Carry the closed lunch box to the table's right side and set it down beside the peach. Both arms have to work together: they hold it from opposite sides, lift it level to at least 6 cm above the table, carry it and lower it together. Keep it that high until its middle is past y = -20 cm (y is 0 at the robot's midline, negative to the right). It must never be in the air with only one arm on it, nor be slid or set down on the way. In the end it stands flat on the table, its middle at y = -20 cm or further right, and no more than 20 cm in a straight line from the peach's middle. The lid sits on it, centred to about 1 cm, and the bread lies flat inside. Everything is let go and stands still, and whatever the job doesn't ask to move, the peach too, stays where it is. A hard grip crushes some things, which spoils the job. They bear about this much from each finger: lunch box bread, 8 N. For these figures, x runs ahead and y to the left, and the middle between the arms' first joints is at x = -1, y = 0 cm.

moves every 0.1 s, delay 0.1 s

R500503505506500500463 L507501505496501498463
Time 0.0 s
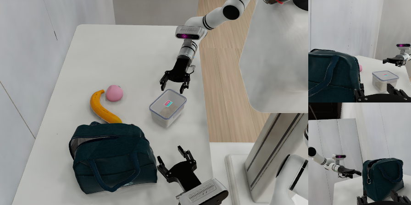C550 R513667405466504406407515534060e568624461 L508669347458519589589490545059e571625311

R500506511511499499463 L514503510492502497463
R501510515516499499475 L518505520489503496475
R502512517519499499493 L517507525487503495493
R501511518520499500500 L513507529486503495500e538500514
R502512518519499499500 L508507527486502495500
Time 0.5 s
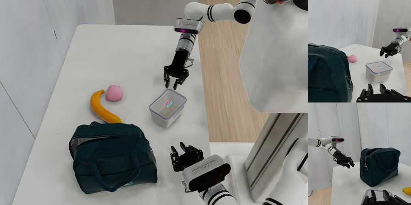C550 R512671413469531410406506535024e577626460 L515672357465541584591492541023e580627320

R501512519519499499500e518497510 L504507525486502495500
R501512519519499499500e517496514 L502508526486503495500
R499510523520500500500 L499509527486503496500
R500511521520499499500 L497510524486503496500
R501507513512499500500 L497506514491502498500
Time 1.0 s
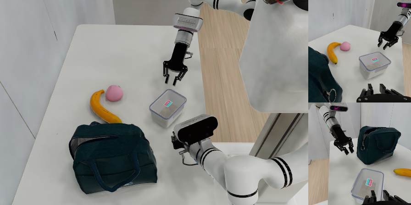C550 R512677422471561426406496533024e584625463 L516676371475565572592493538023e588627321

R501506511510499500500e506496511 L495505512493502499500e493500490
R501507512511499499500e506495513 L495507513492502498500e490500489
R499505514511500500500 L495506512492503499500
R500505511508500500500 L496504509494502499500
R501504507506499500500 L497503509495501499500e488500491
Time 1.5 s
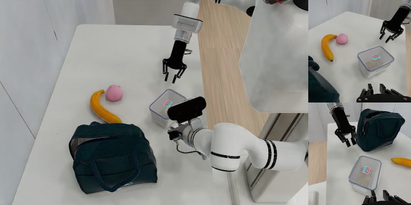C550 R512679427473572437405491531024e585623466 L515679377480574564593493537023e583627318

R501504506506500499500 L497503508496501499500e489499485
R500503505505500500500e502496509 L496504503496502500500
R500502504504499500500e502495511 L496504503497501500500
R500502507504500500500 L497503505497501500500e489498488
R500502505504500500500 L498502506497501499500e487497484
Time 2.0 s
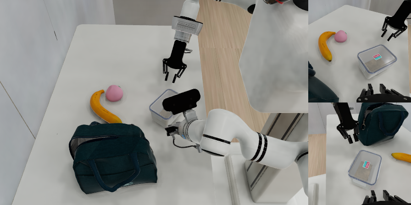C550 R512681429473577442405490530024e586622468 L514681379482578560593494536023e578627315

R500502504504500500500 L498502502497502500500
R500501502 L498501501
hold
hold
hold
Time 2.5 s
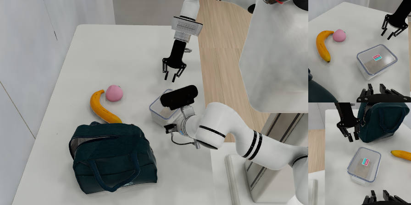C550 R512682430473579445405488530024e587623467 L513682380483579559593494535023e575626313

R502512496 L497512504
R504523492 L495523508
R505530487499502499500 L494528514500501500500e489499498
R504531484 L492528516e483498496
R503524484e505501495 L491522513
R502516486e504499502 L493515513
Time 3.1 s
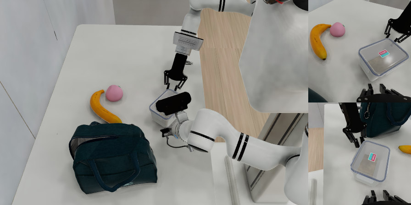C550 R514695423473579444405489530024e588624463 L510696385483580558594494535023e571626312

R499507492 L496505514
R499503494 L498500511e487496492
R498500492 L500499511e486495487
R498500490e500498507 L500500507
R498494493e500496512 L500494505
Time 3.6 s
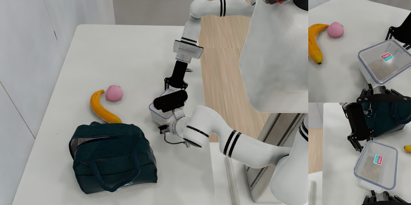C550 R514696419473579445406490532024e588624464 L509696389483580558594495535023e566625311

R499486497 L500487505
R498471498 L501471505e487493485
R499458497 L501458504e483491481
R499454497 L501454504501503501500
R500455497 L502455503
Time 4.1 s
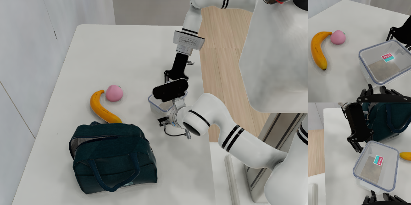C550 R514682420473579446406490532024e588622468 L509682390483580558593495535023e562623307

R499473497 L502473503
R499491497 L501490504
R500498497 L503498504
R500498497 L502498504
R500498497 L502498504
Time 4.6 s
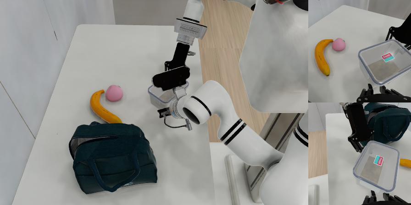C550 R514675420473579445406490531024e586620472 L508676390483580558594495535023e557622308

R500498497 L502498504
R500498497 L502498504
R499498497 L502498503
R499499498 L502498503
R499499498 L502498503
R499498498 L502498503
R499498498 L502498503
R499498498 L502498503
R499498498 L502498503
R499499498 L502498503
R499499498 L502498503
R496498505 L499498512
R493498512 L496498522
R489499522 L492498532
R488498528 L490498537e473495519
R490497522 L493496531e475492510
R490498521 L492495530
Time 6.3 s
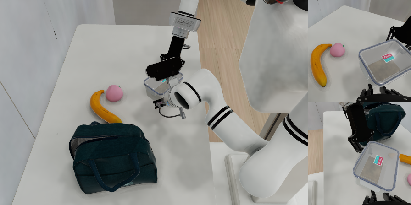C550 R509676431473580446406489531024e583618477 L504676402483580558593495535023e550621314

R488498526 L490497535
R490498522 L492495532
R490498522 L492495532e477488515
R488497526 L490496536e474484519
R490497521 L491494530502502502500
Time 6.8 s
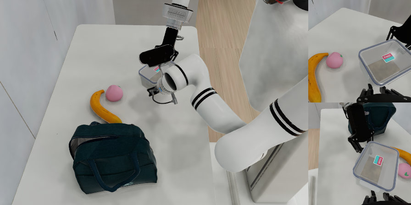C550 R504676445473579446406489531024e578614482 L499677415483580557593494535023e541616323

R491497521 L493494530
R489498525 L491496535e482484525
R490509522 L493505532e484485522
R493519514 L495515523
R497528504 L499526514
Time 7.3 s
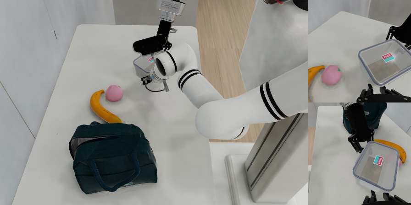C550 R499681457473579446406489531024e572611485 L494682428483580558594495534023e534611333

R499533498 L501531508
R501525495 L503523505e499498507
R500520495 L502517505e496495506
R498519495 L499516505
R499515495 L500513505
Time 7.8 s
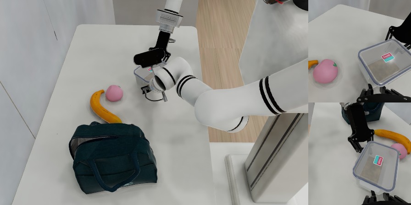C550 R499693458472579446406488531024e568613482 L494694428483579558594495534023e534611337

R501510495 L503508505
R500506495 L502503505
R500504495 L501502505
R501501499 L501500500
R502499503 L501498495
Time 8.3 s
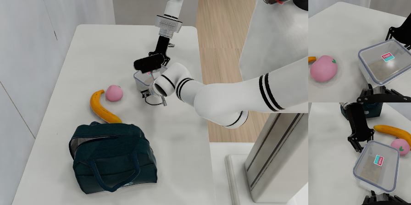C550 R499697458472579446406489531024e566613481 L494697428483579559594495534023e534610338

R503498507 L500498491e493496488
R503498510 L499499488e492494487
R503492515 L498491484
R503485519 L500484482
R501475520501500500536 L501478478498500502536
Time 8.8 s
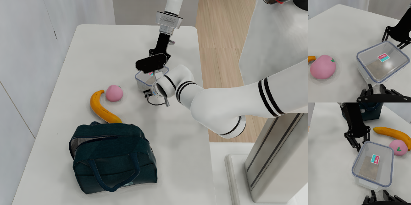C550 R499691463472578444406489531029e566610484 L498691424484578561594493534028e531608329

R500469520501500499536 L501472477498500501536
R502465518501500499525 L499467481498500502525
R502463515502500499507 L496465484498499502507
R504479510 L495480490
R505497508 L493496493
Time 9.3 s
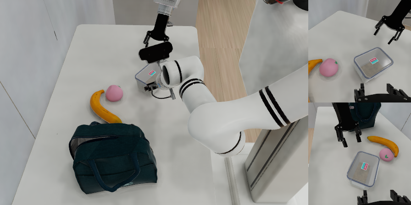C550 R497676467472578444406488531059e567606489 L500676419484578560594493533058e528605320

R506504505 L495502495
R505503504 L495501496
R504503504 L495501496
R504503504 L496501497
R503502503 L498501498
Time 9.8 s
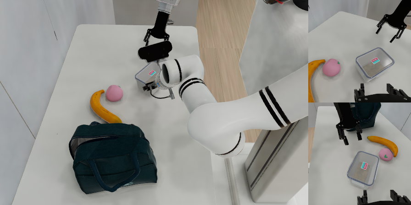C550 R498676468473579445406489531059e567605490 L499677418484579559594494534058e528604319

R502501502
hold
hold
hold
hold
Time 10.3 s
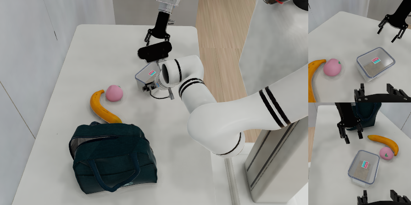C550 R499677468473579445406489531059e567605490 L499677418483579559594495534058e528604319

hold
hold
hold
hold
hold
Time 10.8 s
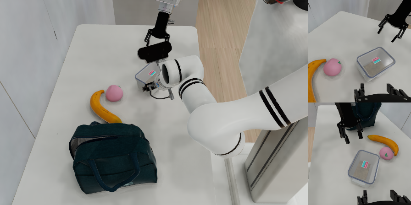C550 R499677468473579445406489531059e567605490 L499677418483579559594495534058e528604319

hold
hold
hold
hold
hold
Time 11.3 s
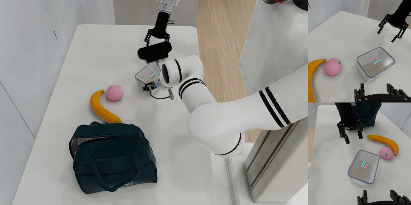C550 R499677468473579445406489531059e567605490 L499677418483579559594495534058e528604319

done
